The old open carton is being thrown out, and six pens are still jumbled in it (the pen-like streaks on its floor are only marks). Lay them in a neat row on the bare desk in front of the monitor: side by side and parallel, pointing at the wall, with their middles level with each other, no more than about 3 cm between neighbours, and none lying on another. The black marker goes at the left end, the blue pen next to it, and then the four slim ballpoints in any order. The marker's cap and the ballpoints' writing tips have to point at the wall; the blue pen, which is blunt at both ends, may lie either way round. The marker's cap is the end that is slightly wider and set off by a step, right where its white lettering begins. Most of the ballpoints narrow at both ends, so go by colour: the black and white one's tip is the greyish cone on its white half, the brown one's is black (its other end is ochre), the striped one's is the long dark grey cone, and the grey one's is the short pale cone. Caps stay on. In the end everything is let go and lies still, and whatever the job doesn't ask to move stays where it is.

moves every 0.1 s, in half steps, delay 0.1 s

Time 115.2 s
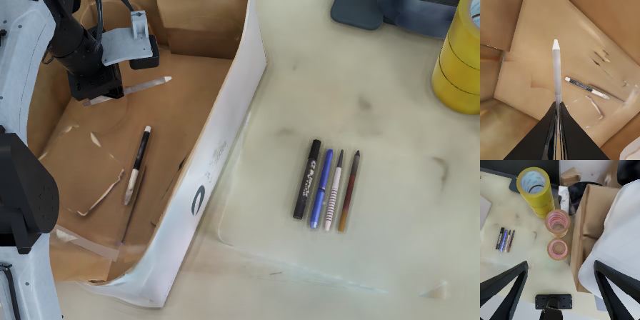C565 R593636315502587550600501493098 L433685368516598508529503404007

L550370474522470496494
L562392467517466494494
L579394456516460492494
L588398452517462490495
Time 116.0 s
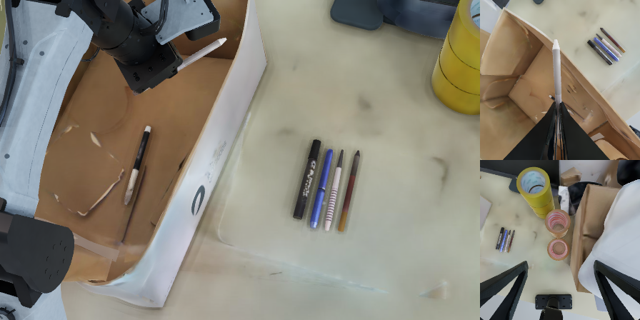C565 R593636315502587550600501493098 L460659357519595524550511414007

L545462473506468493494
L564458466509468491495
L549458473510474493494
L545458474509472491495
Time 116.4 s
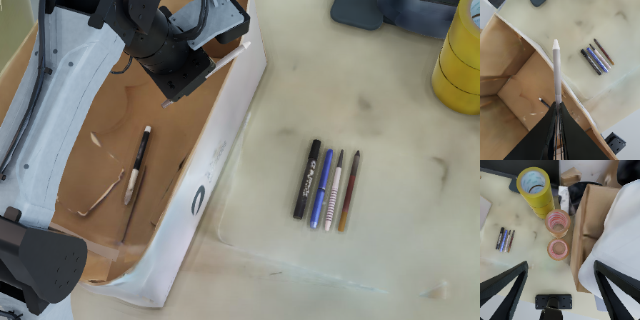C565 R593636315502587550600501493098 L470659353518596523558508419007

L545462474509468491495
L557462471509466491494
L547462478511472490494
L550466479511472490494
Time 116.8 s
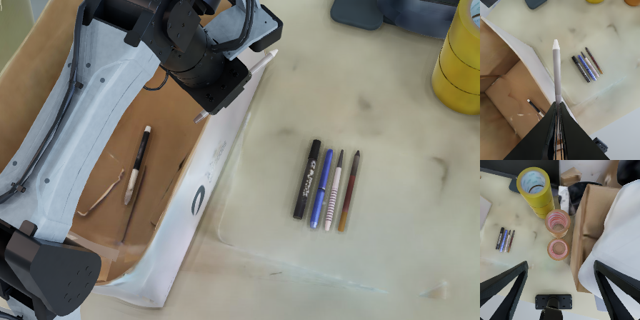C565 R593636315502587550600501493098 L480659347517596522566505425007

L550472483509468491495
L560478481509466491495
L550480490509472491494
L553498491506472493495
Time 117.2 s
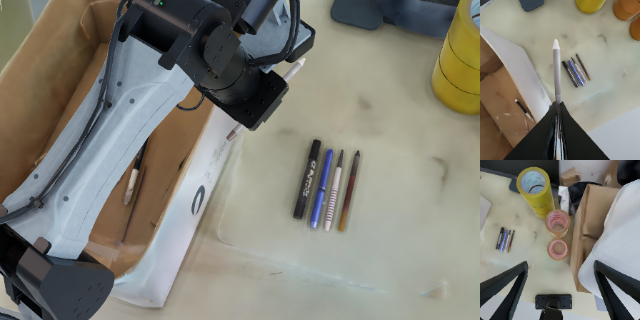C565 R593636315502587550600501493098 L490657340518596523572503431007

L556512496503470496494
L565520494503466496495
L554514497503474496494
L551518496505472496494
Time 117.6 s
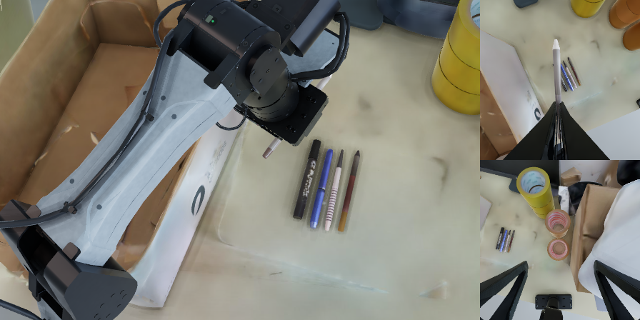C565 R593636315502587550600501493098 L500661336516596522578501438007

L550520503509468496495
L561528502509464496494
L553522509511472495494
L553530515511472495494
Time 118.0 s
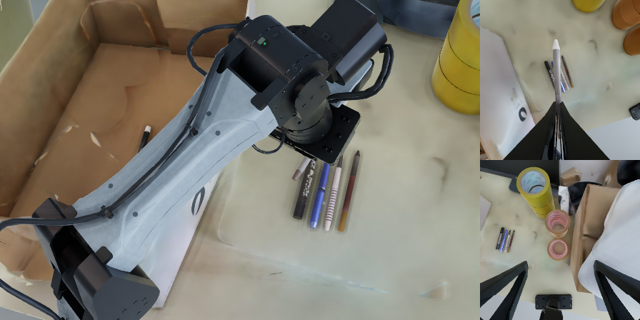C565 R593636315502587550600501493098 L507667331511597520584501446007

L550536521513470494494
L556548520514468493495
L549540519514474493494
L547552516514474496494
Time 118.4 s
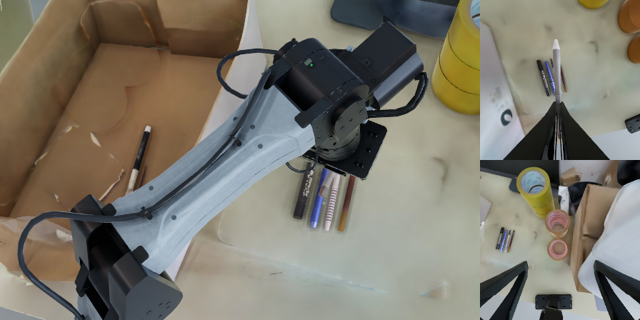C565 R593636315502587550600501493098 L514674329508598520589502454007

L540564519514472496495
L539582522513470499495
L533568522512476497494
L531568523514478496494
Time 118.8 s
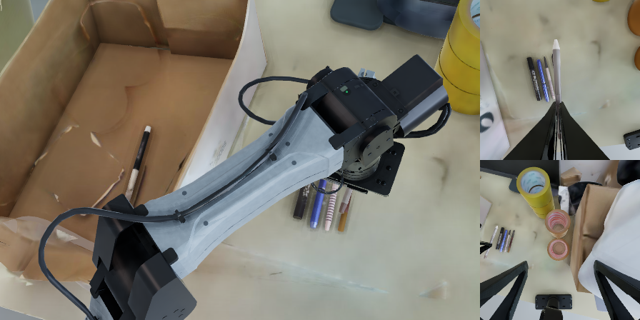C565 R593636315502587550600501493098 L519684327504598521593504463007

L523570525514476496494
L520582524512476497494
L519566522512480497494
L515562522514484496494
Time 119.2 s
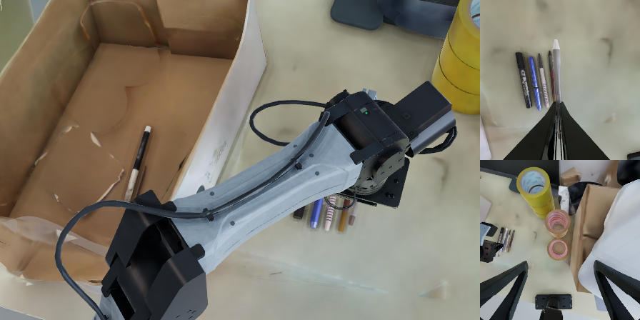C565 R593636315502587550600501493098 L521696327501598521595505470007

L512554521514488493494
L508540523514492493494
L514534520511496490494
L522524518512498488494
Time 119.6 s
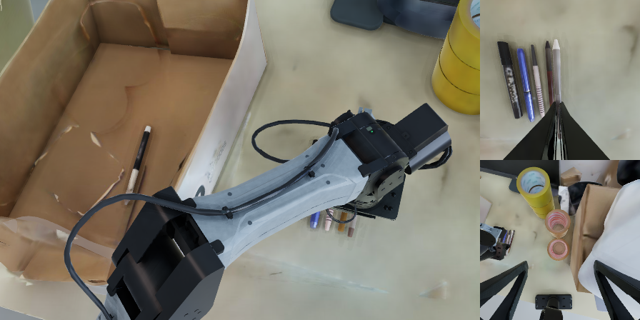C565 R593636315502587550600501493098 L521705326499598520596506473007

L520526515507498488494
L518524509507498490494
L518522509507498490494
L513524509507498490494
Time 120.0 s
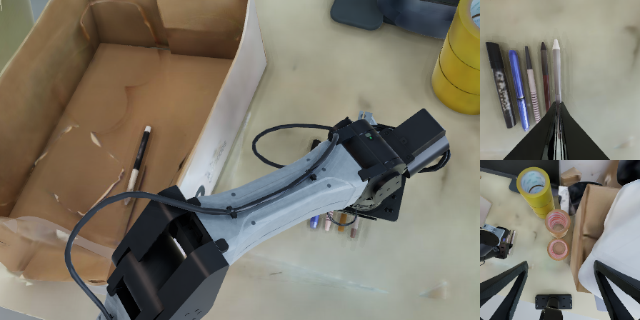C565 R593636315502587550600501493098 L522708327502598522596504473007

L511526508506498493494
L511522508506498493494
L513512509507498492494
L511512508506498493494
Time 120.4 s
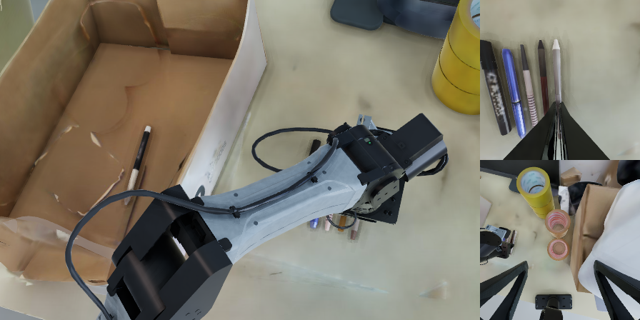C565 R593636315502587550600501493098 L522711327503597522596504473007

L508502507505498496494
L508494507505498496494
L508494507505498496494
L510494507505498496494
L511494508504498494494
L511494508504498494494
L511494508505498496494
L511494508505498496495
L511494508506498495494
L511494508505498496494
L511494508505498496494
L511494508504498494494
L511494508504498494494
L509494509505498496494
L509494509505498496494
L509494509505498496514
L509494509505498496511
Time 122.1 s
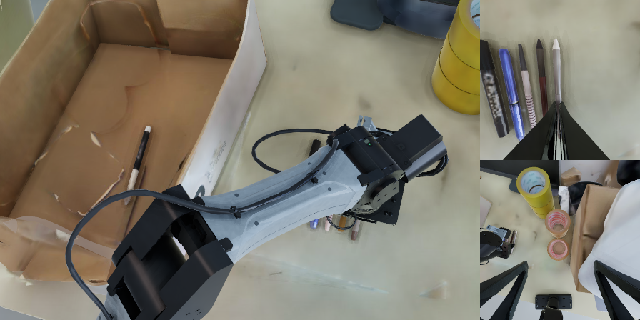C565 R593636315502587550600501493098 L522711327503597522596503473007

L509494509505498496508
L509494509505498496500
L509494509505498496500
L510494507504498494500
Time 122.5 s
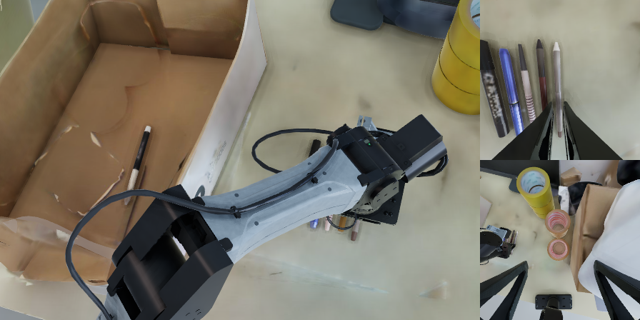C565 R593636315502587550600501493098 L522711327503597522596503473017

L509494505505498496500
L507494506
L507466506506498493500
L507438506507498490500
L503392507506498489500
L502346508507498486500
L484316508507498486500
L474352501506498489500
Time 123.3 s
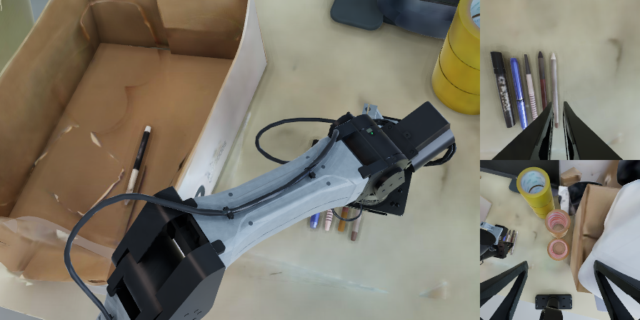C565 R593636315502587550600501493098 L525702329506597524596501473017

L455356499502498490500
L433364503499498494500
L417352512499498494500
L429378509501500493500
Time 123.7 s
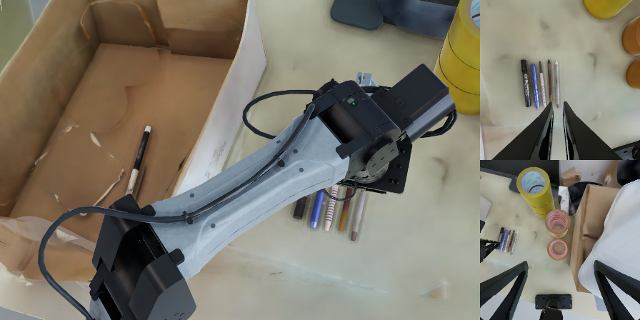C565 R593636315502587550600501493098 L521684330510596525597497474017

L417378506503500492500
L404384503501502493500
L397394506502502495500
L393400512504502494500
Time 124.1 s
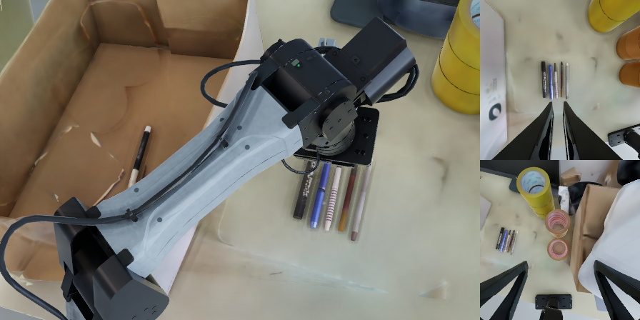C565 R593636315502587550600501493098 L510670333511596525597495476017

L400410507506502493500
L428434498504504494500
L428450496503506496500
L420464498
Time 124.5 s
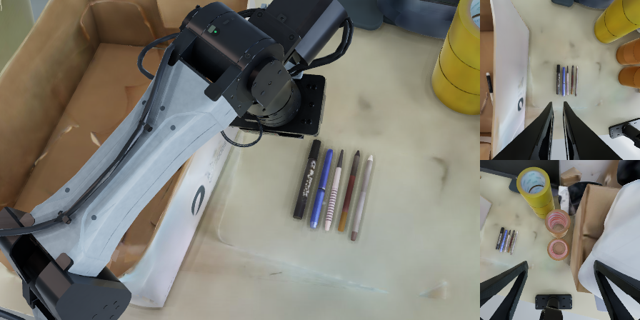C565 R593636315502587550600501493098 L497658336513595527597493478017

L404468503502504499500
L419466502
L422464499505502497500
L422468499504504500500
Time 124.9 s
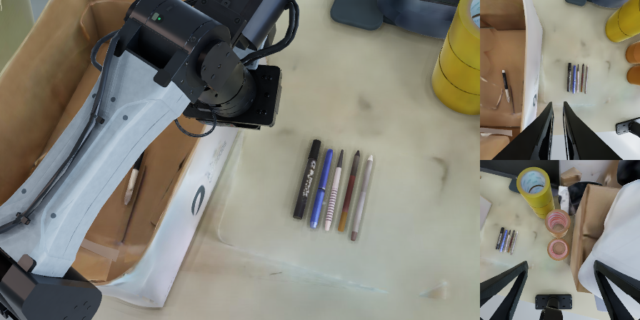C565 R593636315502587550600501493098 L485656338512596526598494479017

L415476498
L403482501501502502500
L402486497501502502500
L412488495501504502500
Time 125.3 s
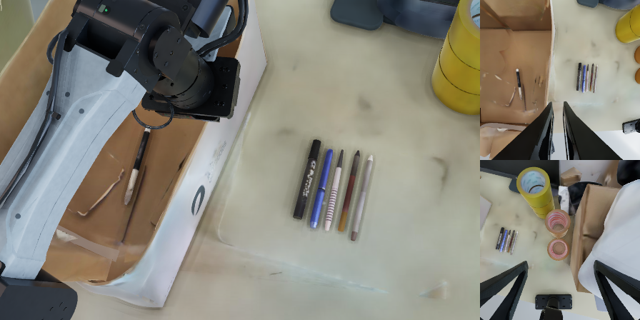C565 R593636315502587550600501493098 L472655341510596526598496480017

L413496494500504504500
L413502494498504505500
L417506492495504504500
L419514496494504505500
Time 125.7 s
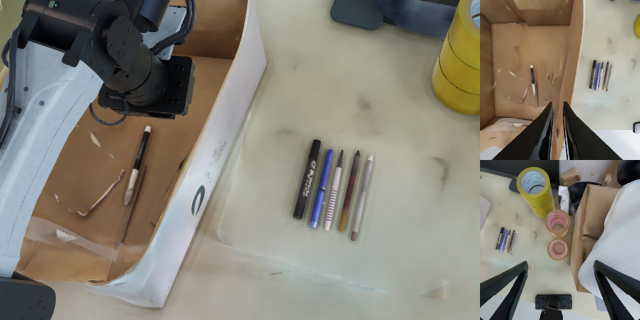C565 R593636315502587550600501493098 L459657343506597523598499482017

L422524499494506505500
L433528498493506503500
L441540506493506503500
L450548515492506502500
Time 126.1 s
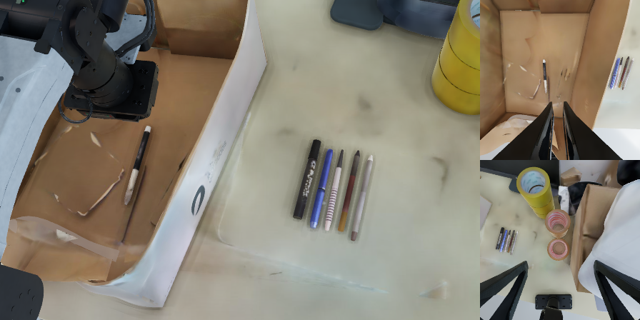C565 R593636315502587550600501493098 L446662344501599517599502483017

L457556520492504502500
L459572521490504502500
L462586518487504501500
L460590514486504502500
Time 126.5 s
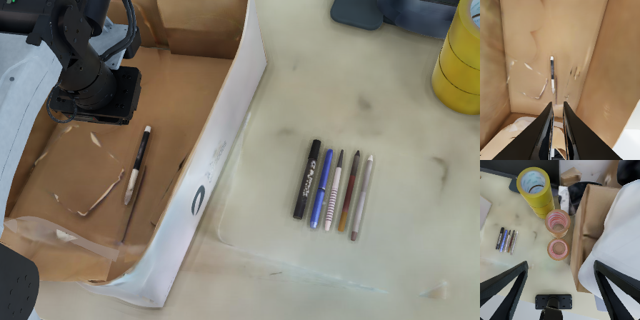C565 R593636315502587550600501493098 L439670345499599511598503483017

L468568513491502500500
L474570510490502502500
L478570504491502504500
L478576501489502505500
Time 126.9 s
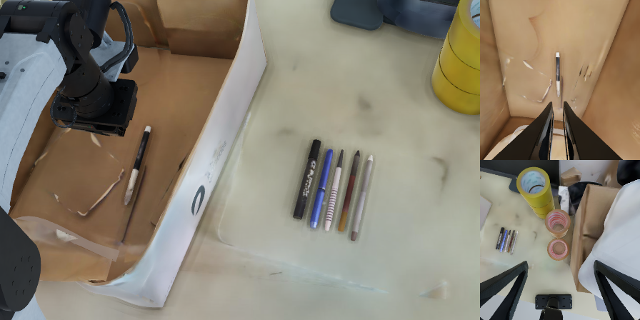C565 R593636315502587550600501493098 L435681347497600504598503482017

L474572501490502507500
L475554503493500508500
L482544500496502506500
L488538497499502507500
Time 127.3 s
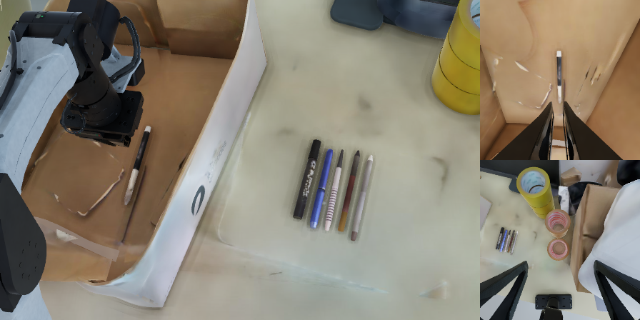C565 R593636315502587550600501493098 L434690347497600498598503482017

L489538492499502507500
L490534493499502507500
L491526495
L499512494497502499500
